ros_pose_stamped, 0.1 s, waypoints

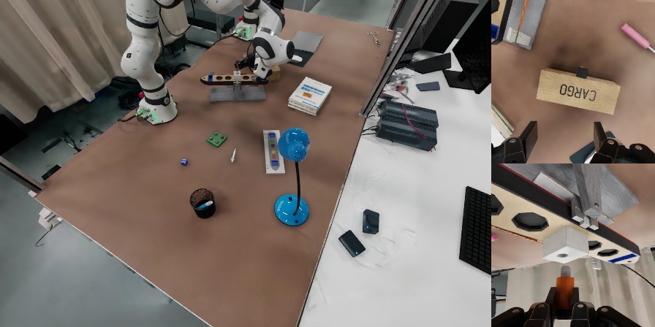R 286 -184 202, -84 19 -51, -25 -97 4, 20. L 356 110 281, 0 1 -100, -77 63 0, 64. Camera 856 -1152 849, -28 52 -81, 88 47 -1
right_pose: {position: {x: 0.2864, y: -0.1842, z: 0.2024}, orientation: {x: -0.860, y: 0.119, z: 0.495, w: 0.043}}
right_gripper: {position: 0.0199}
left_pose: {position: {x: 0.3565, y: 0.1101, z: 0.2807}, orientation: {x: -0.427, y: 0.904, z: 0.002, w: 0.002}}
left_gripper: {position: 0.0639}

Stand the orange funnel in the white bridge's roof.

right_pose: {position: {x: 0.2877, y: -0.1836, z: 0.2026}, orientation: {x: -0.860, y: 0.113, z: 0.495, w: 0.046}}
right_gripper: {position: 0.0000}
left_pose: {position: {x: 0.3565, y: 0.1101, z: 0.2807}, orientation: {x: -0.427, y: 0.904, z: 0.000, w: 0.001}}
left_gripper: {position: 0.0634}
